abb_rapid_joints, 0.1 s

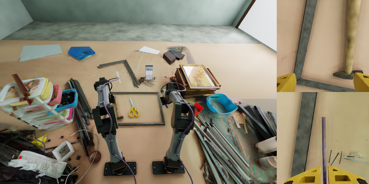R joints -7 119 90 -40 0 -18, 471 -206 58, 35 -3 -94, 18 -98 10, 3. L joints 15 119 108 -73 -1 1, 408 263 127, 10 4 -99, 25 -97 -1, 58. Camera -81 62 850, 65 -4 -76, -3 -100 3
T_ROB_R: MoveAbsJ [-7.1,118.8,89.5,-40.0,-0.3,-18.5], vmax, fine, tool0;
T_ROB_R: g_MoveTo 3.0;
T_ROB_L: MoveAbsJ [15.1,118.7,107.9,-73.2,-0.7,0.6], vmax, fine, tool0;
T_ROB_L: g_MoveTo 57.5;

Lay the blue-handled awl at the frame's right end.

T_ROB_R: MoveAbsJ [1.4,114.6,84.1,-35.8,-0.2,-6.5], vmax, fine, tool0;
T_ROB_R: g_MoveTo 0.0;
T_ROB_L: g_MoveTo 57.7;
